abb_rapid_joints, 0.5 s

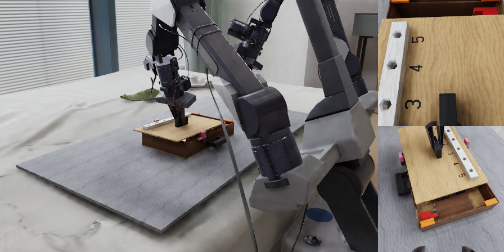R joints 30 90 -50 6 8 -43, 296 -142 179, 18 47 -87, 93 -36 -1, 31. L joints -30 120 -90 29 -6 65, 363 81 98, -2 -34 -94, -100 4 1, 12. Camera -256 941 436, 54 -78 -32, -82 -57 0
T_ROB_R: MoveAbsJ [29.6,89.6,-49.6,6.1,8.1,-43.4], vmax, fine, tool0;
T_ROB_R: g_MoveTo 30.8;
T_ROB_L: MoveAbsJ [-30.4,119.9,-90.4,29.0,-5.6,65.1], vmax, fine, tool0;
T_ROB_L: g_MoveTo 12.0;

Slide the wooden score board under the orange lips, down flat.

T_ROB_R: g_MoveTo 31.4;
T_ROB_L: MoveAbsJ [-34.9,124.1,-97.8,33.6,-1.7,62.4], vmax, fine, tool0;
T_ROB_L: g_MoveTo 0.0;
